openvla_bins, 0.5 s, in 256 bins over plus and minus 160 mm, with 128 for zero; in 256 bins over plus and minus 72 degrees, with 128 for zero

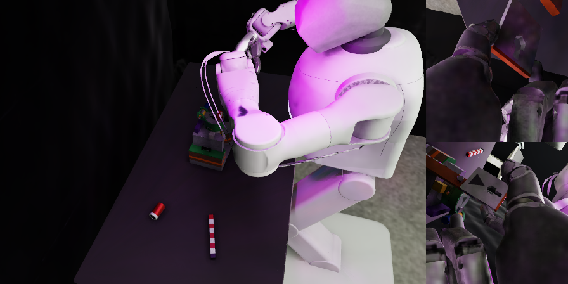R 133 -261 1280, 16 98 -8, 94 -18 -29, 67, tips -58 -55 203, -55 -134 202, -28 -77 98, -6 -78 91, 12 -85 82. L 94 -193 1207, 22 57 79, -51 -62 59, 50, tips -52 68 198, -52 129 199, -26 79 99, -6 81 93, 13 87 83. Camera 994, 0 -69 -72

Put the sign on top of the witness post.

128 128 128 128 128 128 189 128 128 128 128 128 128 128 128 128 128 128 128 128 128 128 129 161 163 128 128 128 10 128 128 128 128 128 128 128 128 128 128 128 128 128 128 128
